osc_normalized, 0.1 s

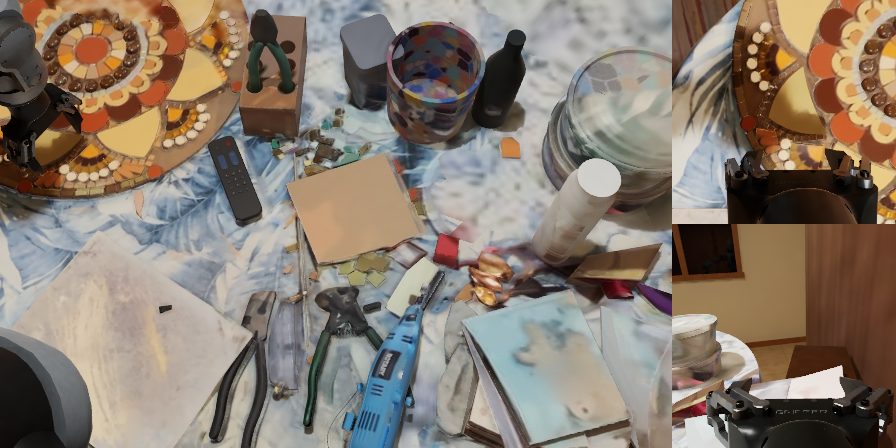R 540 -212 157, 95 16 -26, 16 -99 -2, 102. L 190 665 55, -1 6 -100, 97 22 0, 75. Camera 113 17 993, 28 29 -92, 72 -69 0

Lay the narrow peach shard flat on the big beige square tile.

[0.000, 0.000, 0.000, 0.000, 0.000, 0.000, -1.00, 0.021, -0.083, 0.005, 0.018, 0.008, -0.108, -0.13]
